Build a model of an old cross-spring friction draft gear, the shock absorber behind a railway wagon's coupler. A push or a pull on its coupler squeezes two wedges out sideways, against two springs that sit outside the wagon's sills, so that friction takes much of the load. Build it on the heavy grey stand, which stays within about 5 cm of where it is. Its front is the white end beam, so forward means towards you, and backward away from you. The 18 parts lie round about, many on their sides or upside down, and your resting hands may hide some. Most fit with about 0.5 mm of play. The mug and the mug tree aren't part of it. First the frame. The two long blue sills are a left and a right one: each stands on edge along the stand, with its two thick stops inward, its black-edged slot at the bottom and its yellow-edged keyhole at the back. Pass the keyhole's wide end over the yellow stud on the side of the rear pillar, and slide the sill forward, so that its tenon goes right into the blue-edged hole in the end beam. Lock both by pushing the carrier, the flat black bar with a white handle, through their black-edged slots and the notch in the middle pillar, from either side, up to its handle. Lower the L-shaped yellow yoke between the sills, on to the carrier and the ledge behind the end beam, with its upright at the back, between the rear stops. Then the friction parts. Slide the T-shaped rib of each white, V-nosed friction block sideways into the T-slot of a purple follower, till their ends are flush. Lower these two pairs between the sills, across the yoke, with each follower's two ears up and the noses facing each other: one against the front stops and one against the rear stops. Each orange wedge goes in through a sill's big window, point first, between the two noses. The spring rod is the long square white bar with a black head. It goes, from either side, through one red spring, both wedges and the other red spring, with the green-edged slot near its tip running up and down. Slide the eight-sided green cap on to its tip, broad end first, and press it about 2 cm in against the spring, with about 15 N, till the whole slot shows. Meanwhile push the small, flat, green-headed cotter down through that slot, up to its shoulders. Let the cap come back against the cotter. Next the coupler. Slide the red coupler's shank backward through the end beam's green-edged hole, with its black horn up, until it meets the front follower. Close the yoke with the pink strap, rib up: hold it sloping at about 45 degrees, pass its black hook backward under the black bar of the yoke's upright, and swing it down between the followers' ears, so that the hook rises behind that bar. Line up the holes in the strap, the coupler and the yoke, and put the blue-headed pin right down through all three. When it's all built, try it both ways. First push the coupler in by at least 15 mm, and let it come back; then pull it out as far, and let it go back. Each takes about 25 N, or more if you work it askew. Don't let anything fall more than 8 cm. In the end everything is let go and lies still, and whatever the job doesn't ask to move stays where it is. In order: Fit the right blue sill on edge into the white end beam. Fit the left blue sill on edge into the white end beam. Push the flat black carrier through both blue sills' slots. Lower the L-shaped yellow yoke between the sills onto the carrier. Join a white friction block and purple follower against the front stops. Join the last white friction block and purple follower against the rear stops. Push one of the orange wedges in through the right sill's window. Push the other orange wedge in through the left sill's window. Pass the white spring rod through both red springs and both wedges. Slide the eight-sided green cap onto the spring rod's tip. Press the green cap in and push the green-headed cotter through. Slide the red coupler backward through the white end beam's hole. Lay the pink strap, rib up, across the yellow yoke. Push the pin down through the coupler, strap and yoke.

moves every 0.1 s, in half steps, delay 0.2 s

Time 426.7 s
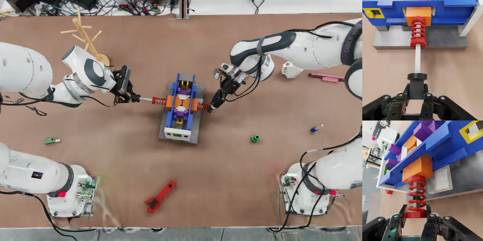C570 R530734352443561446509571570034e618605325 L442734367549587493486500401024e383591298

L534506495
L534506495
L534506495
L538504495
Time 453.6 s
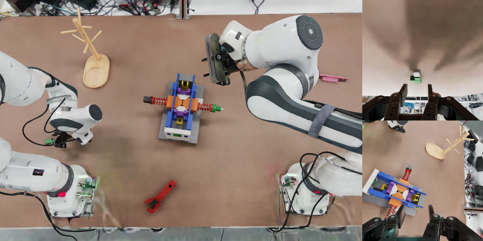C570 R517654357454582534482454587043e633590253 L343750320423562486518500402039e378594307

L481534499500492500500
L482534498501492498500
L485530499501492498500
L489526500501492498500
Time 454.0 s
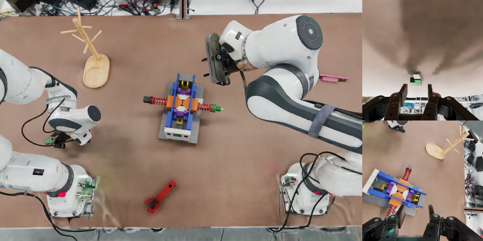C570 R517654357454582534482454587043e633590253 L341752319423562486517500402039e377595309

L491524501500492500495
L493522502500492500495
L493522502500492500492
L493522502500492500500
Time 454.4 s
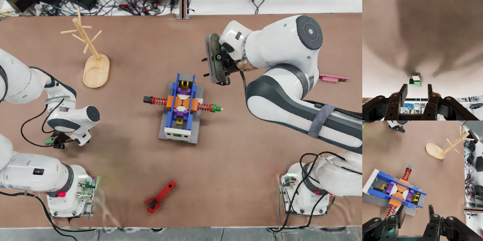C570 R517654357454582534482454587043e633590253 L340752319423562486518500402036e377596310

L496520500500494500495
L496516499
L499510497500498500470
L501504498500500500472
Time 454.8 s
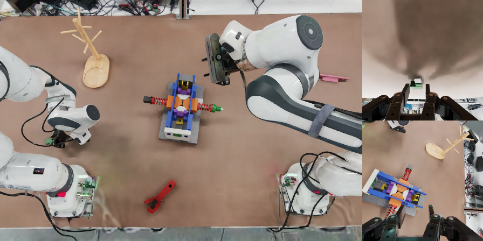C570 R517654357454582534482454587043e633590253 L339755320423562484520500402029e376597313

L503498499500500500472
L502494501500500500486
L502494501500500500489
L502494501500500500489
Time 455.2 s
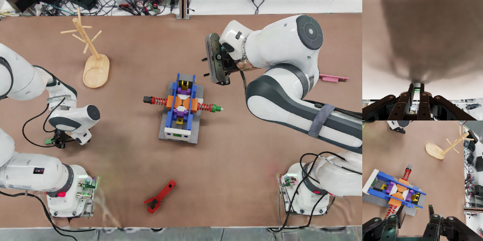C570 R517654357454582534482454587043e633590253 L339756319423562483521500402012e376598315

L502494501500500500489
L502494501
L502494501
L502494501
L502494501
L502494501
L502494501
L502494501
L503494499
L503496497
L502496494
L502498494
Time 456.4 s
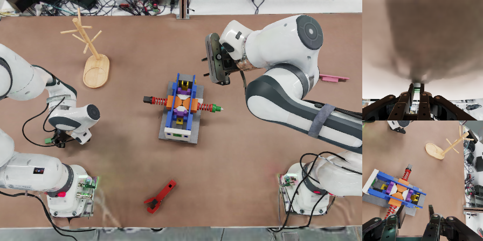C570 R517654357454582534483454587043e633590253 L339755320423562484521500402012e376598315

L502498494
L501498496
L501498496
hold
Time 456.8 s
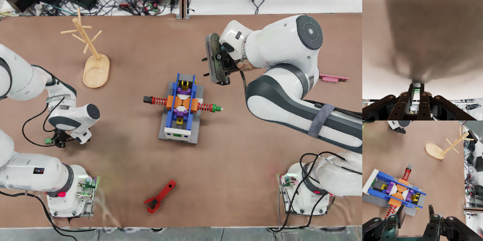C570 R517654357454582534483454587043e633590253 L339755320424562483522500402012e376598315

hold
hold
hold
hold
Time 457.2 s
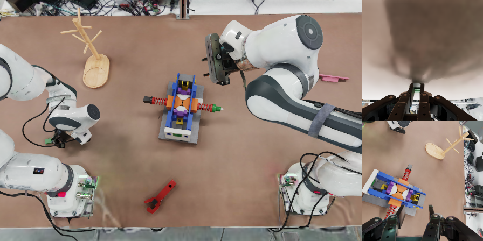C570 R517654357454582534483454587043e633590253 L339755319423562483521499402012e376598314

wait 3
L498482499
L498466499
L499436504
L499412508
L509390544
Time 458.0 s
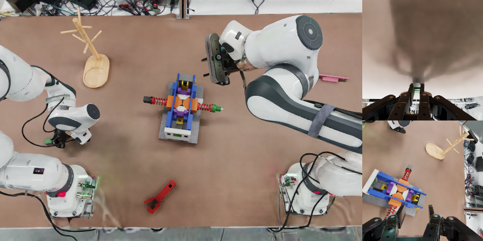C570 R517654357454582534482454587043e633590253 L340753319424562482522499403012e376596311

L519376575504504500490
L533378614504506500490
L543386639504506500490
L559394652
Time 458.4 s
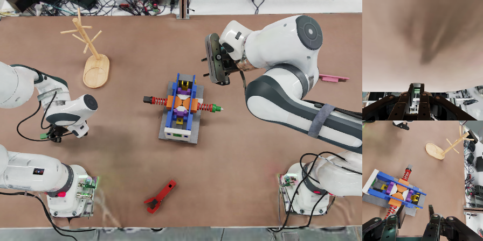C570 R517654357454582534482454587043e633590253 L342737326424562481522498403012e376589293

L574404653
L593406641
L606406628
L617406616
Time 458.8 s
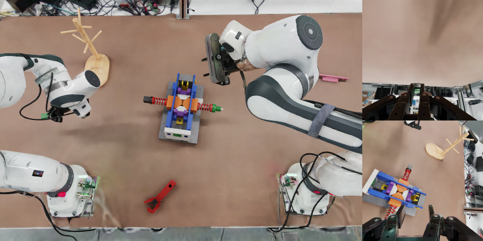C570 R517654357454582534482454587043e633590253 L350722343424563485520501402012e377587283

L623408607497498503490
L628410598495496502490
L632412593495496502490
L636412588494494504490
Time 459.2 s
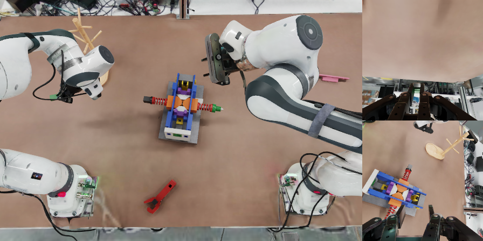C570 R517654357454582534482454587043e633590253 L368705357424564487519502402012e379587283

L639412585494494504490
L644414578495494502490
L645416575495494502490
L649418563495494502490
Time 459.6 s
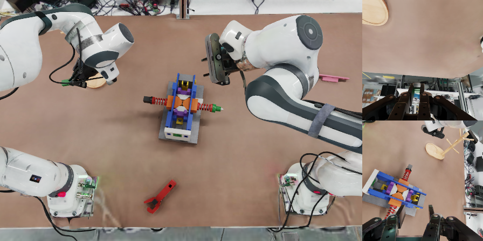C570 R517654357454582534482454587043e633590253 L391686366423563487518502402012e384589289

L651418553495492502490
L655424531495492502490
L656428515497492503490
L644442502497490501490
